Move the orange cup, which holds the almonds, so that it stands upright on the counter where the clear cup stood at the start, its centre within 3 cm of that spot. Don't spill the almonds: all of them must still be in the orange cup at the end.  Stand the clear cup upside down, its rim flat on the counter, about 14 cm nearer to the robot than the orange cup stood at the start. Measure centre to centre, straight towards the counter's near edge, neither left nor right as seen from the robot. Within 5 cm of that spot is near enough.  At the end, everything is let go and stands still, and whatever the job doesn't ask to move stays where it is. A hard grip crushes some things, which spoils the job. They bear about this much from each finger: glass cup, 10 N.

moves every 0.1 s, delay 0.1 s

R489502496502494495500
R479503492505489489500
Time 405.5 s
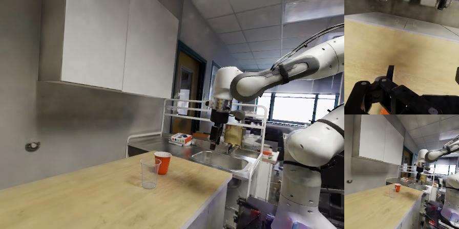C503 R554545437498599511458509410088e660456376

R468504489507484485500
R461504488508481481500
R458504489507481480500
R457504489507482479500
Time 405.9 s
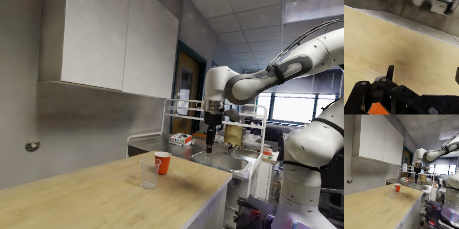C503 R548547433507598519473520406088e652452380

R457504489507482478500
R457504489507482478500
R457504489507482478500
R457505489507483479500
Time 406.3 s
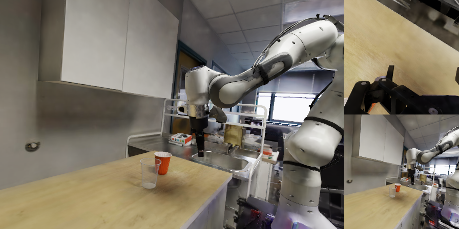C503 R537549430520593530497531405088e634446387

R457505489507483479500
R456505490508483480500
R456505490508483480500
R456506489508483480500
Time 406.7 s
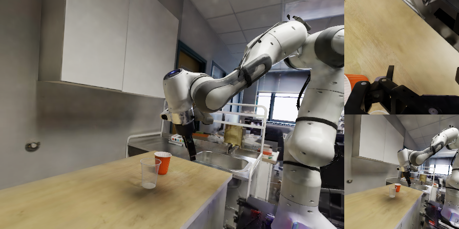C503 R526551427531585542522537410088e615445394

R456507489508483480500
R455508490508483480500
R455509491508483480500
R455509491508483479500
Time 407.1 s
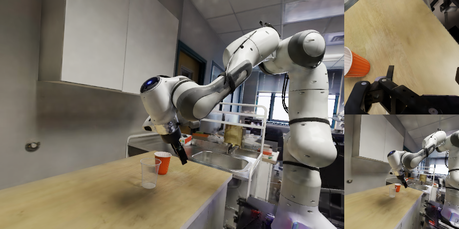C503 R515554424536575556545539420088e597449401

R456510491507483479500
R456510491507483479500
R456512492508483480500
R457512493508483480500
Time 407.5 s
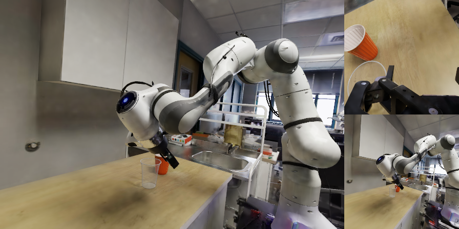C503 R504558421537562569566535433088e580458403

R458514494508483480500
R459516496508483480500
R461518499509483480500
R463520501509483480500
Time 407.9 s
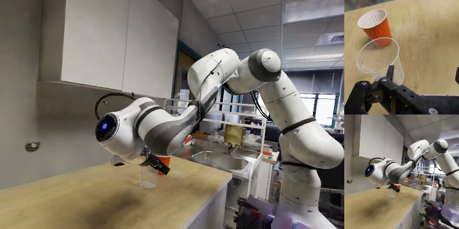C503 R494563419532550580583525451088e567469401

R474513501507489485500
R478513503507490486500
R482511505506491487500
R483510507506490488500
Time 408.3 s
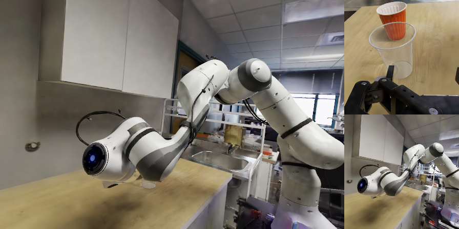C503 R487571419527540587592515465088e559478399

R487506505505493491500
R490505505505494492500
R492503505505495493500
R493502506505495494500
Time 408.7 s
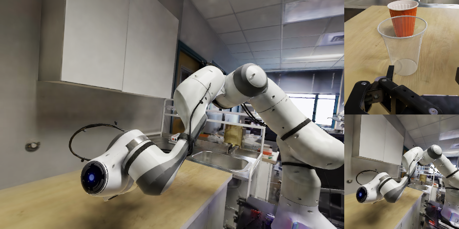C503 R484575421523535591596508473088e556482397

R493502506504495494500
R494502505504495494500
R495502505504495494500
R495502505504494494500
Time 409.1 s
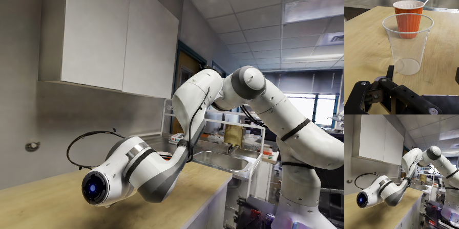C503 R483578422520532593597503477088e555484397

R496500504504495496500
R497498503503497497500
R497496503502498498500
R497495502
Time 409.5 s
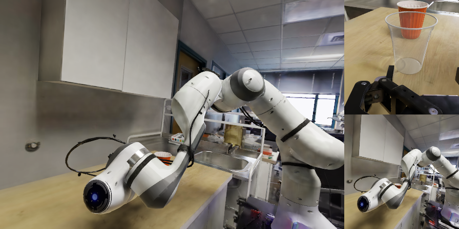C503 R483579423519529594598501480088e554485397

R496494502
R496494502
R497495502
R498495501
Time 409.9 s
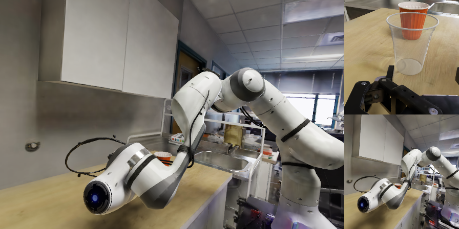C503 R483579423518528594598500481088e554485396

R498496500
R499496500
R499497500
R500497500
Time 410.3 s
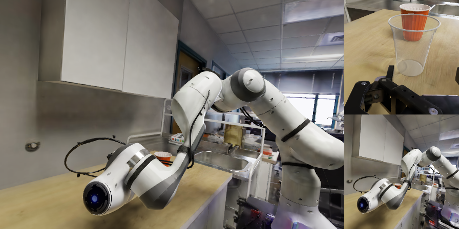C503 R482579423518527595598499482088e554485396

hold
hold
hold
R502501500
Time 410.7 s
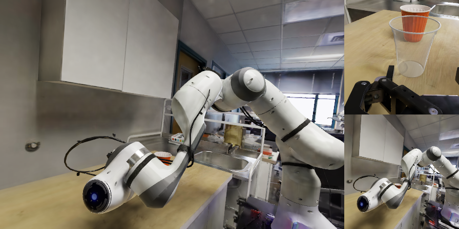C503 R482578423517528595598500482088e554485396

R502501500
R502501500
R502501500
R502501500
R502501500
R502509513
R502517525
R501525536
R501526544
R501524545
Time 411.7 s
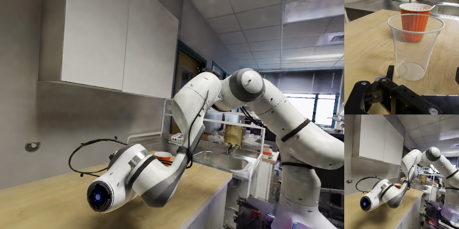C503 R483581430519527594598499481088e554485398

R501520541
R500517533
R499513520
R499510515
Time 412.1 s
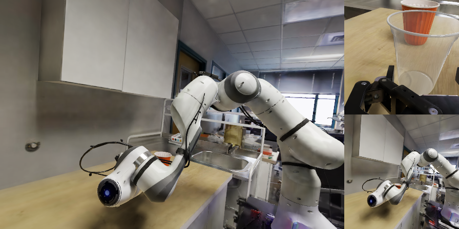C503 R484585442520527594598498480088e554485402

R498508512
R499507513
R499506514
R499506513
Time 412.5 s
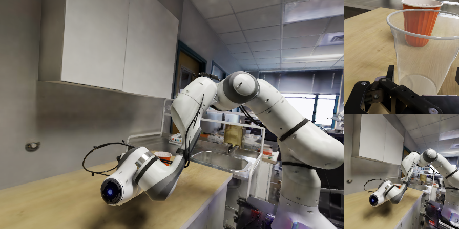C503 R484586446519527594598498480088e554485404

R499505510
R499504509500498502500
R499503509500498502500
R499503510500498502500
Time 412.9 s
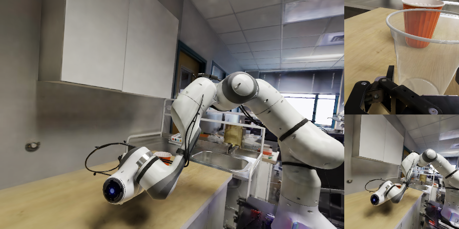C503 R485587449520527594598498480088e554485405

R499503508499498503500
R499502506499498503500
R499501503499498503500
R498501502
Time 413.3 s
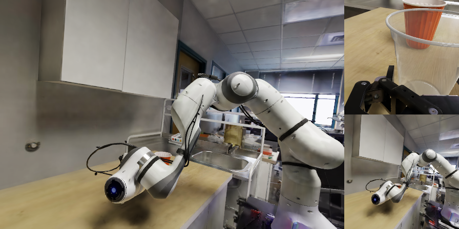C503 R485588451519527594598498481088e554485406

R498501501
R498502501
R499502501
hold
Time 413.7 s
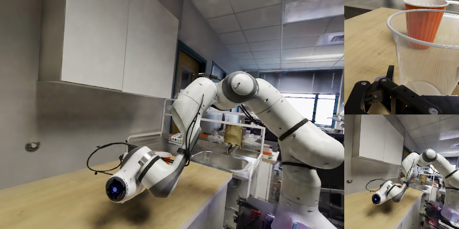C503 R484588451518527595598499482088e555485406

hold
hold
hold
hold
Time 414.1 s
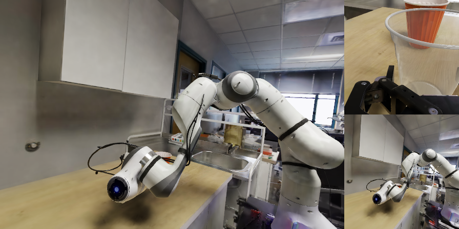C503 R484588451517528595598500482088e555484407

hold
hold
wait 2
R500500500501501499491
R500500500501501499491
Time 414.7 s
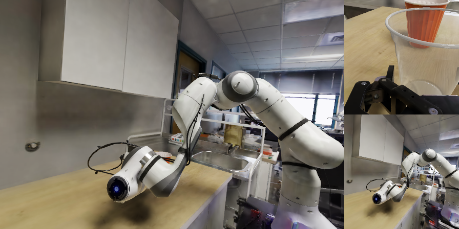C503 R484588451517528594598500482087e555484407

R500500500501501499493
hold
hold
hold
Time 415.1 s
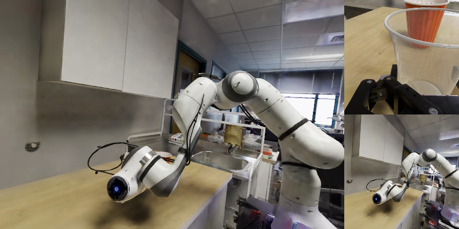C503 R484588451517528595598500482079e555484407

hold
hold
R499501499
R499501499
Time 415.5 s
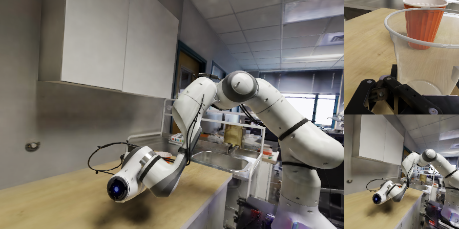C503 R485587451517527595598500482079e555484407

R499496499
R499491499
R499480499
R500470499
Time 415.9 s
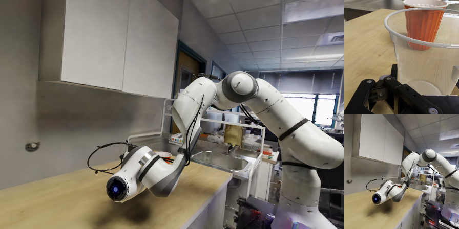C503 R484587451518527595598500481079e555484407

R501459499
R503451498
R505461498
R508473499
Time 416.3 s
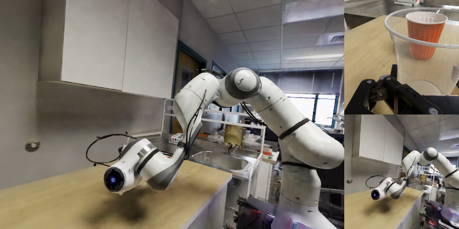C503 R482578451518526595598500481079e557481406

R510486499
R511494500
R511497500
R510497500
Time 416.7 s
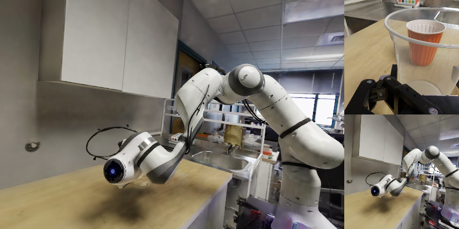C503 R482574451518526595598500481079e559478406

R508496500
R505495501
R502497501
hold
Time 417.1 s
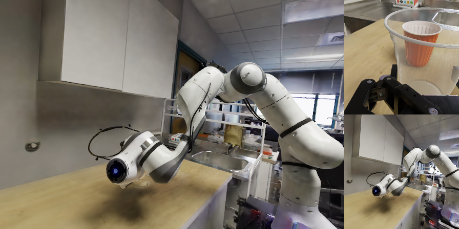C503 R485573451518526595598499481079e560477405

R498502501
R498504501
R498503501
R498502500
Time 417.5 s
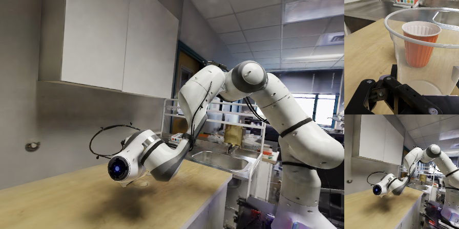C503 R485572451518527595598500481079e561475406

R498501500
R498501500
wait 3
R498501500502504514500
R498501500505507527500
R499501500509513547500
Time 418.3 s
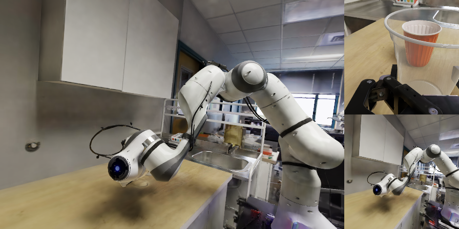C503 R485573451518528594598505480079e561475406

R499500500512518561500
R500499500513520568500
R499499499510516553500
R499498498511516556500
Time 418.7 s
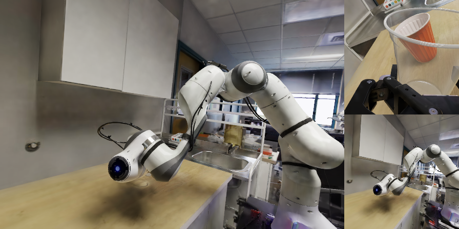C503 R484574452518528594572561468079e561476405

R499497498512518562500
R500497498513520568500
R500496498510516553500
R500496499511517556500
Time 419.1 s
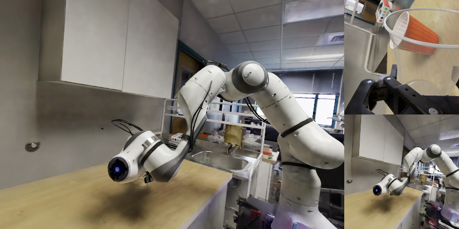C503 R484574451517528594528591468079e561476404

R500496499512519562500
R501496499513520565500
R501496499513519565500
R514493505511515552500
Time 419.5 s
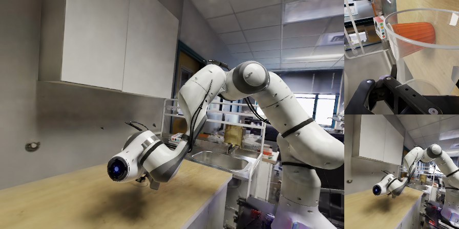C503 R484574452518528594467592479079e561475402

R527489512509512539500
R531488513507508526500
R538487517507507522500
R543486519506507521500
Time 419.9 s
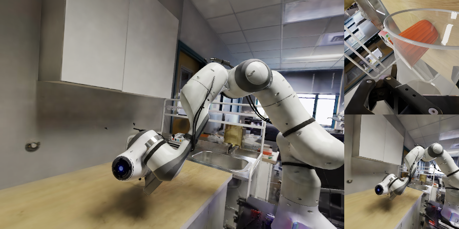C503 R489572455519527595432573493079e563473402

R539489517505506517500
R542489519505506518500
R544490521506506519500
R539491519505505517500
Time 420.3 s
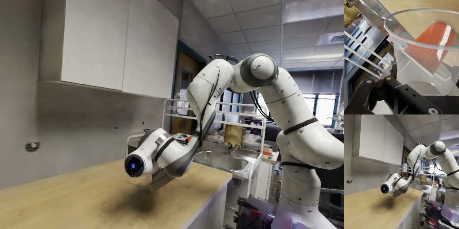C503 R498570460521525595420561502079e568468403

R540492522505505518500
R541492524506505519500
R535492522505504517500
R535492525506504518500
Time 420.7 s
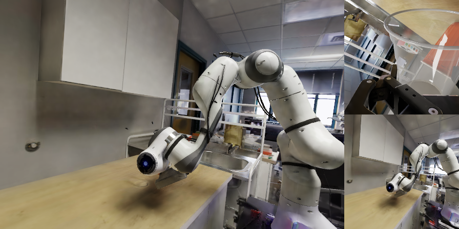C503 R509569466524524594412546511079e572463404

R536493527507504519500
R531493524506503517500
R530495525506503516500
R527496523506503516500
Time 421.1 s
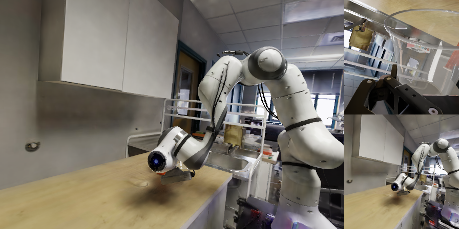C503 R519568474526523594407531519079e577460406

R524496522506502515500
R521496519505501513500
R517496517505501512500
R514496514504501511500
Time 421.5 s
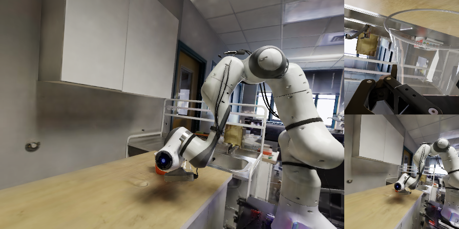C503 R526569480528522594405517524079e579459408

R511496512504501510500
R509496510504500509500
R508497510504500508500
R507497509503500507500
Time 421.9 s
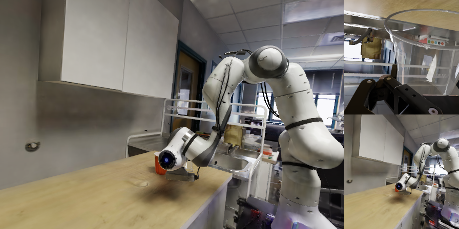C503 R529569483529522593404507528079e580458409

R507497510503500507500
R506496508503499506500
R504496506502499505500
R503495504502498503500
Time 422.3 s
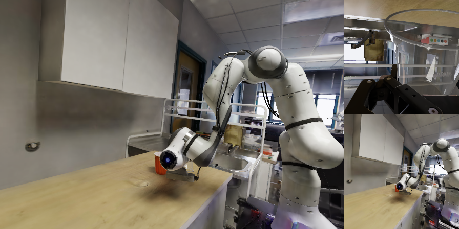C503 R531569485529522593405503530079e580458409

R501495503502498502500
R501495503502498502500
R501495503501498502500
R502496502
